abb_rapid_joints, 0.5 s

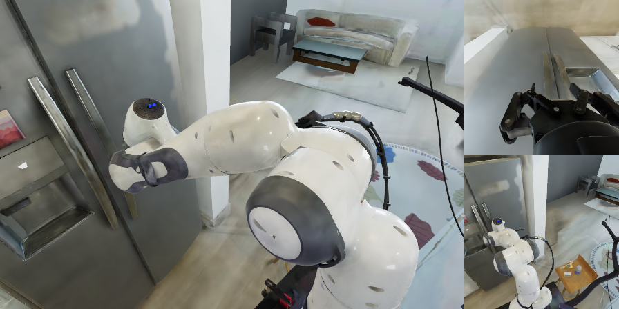R joints -2 8 8 -117 2 157 -7, 698 75 1174, 52 9 -85, -18 98 0, 87. Camera 33 238 1756, 55 -51 -66, -68 -74 0
MoveAbsJ [-2.2,7.9,8.2,-117.3,1.6,156.8,-7.4], vmax, fine, tool0;
g_MoveTo 87.2;

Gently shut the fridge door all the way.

MoveAbsJ [-2.4,7.7,8.5,-117.6,1.7,156.9,-7.6], vmax, fine, tool0;
g_MoveTo 87.8;
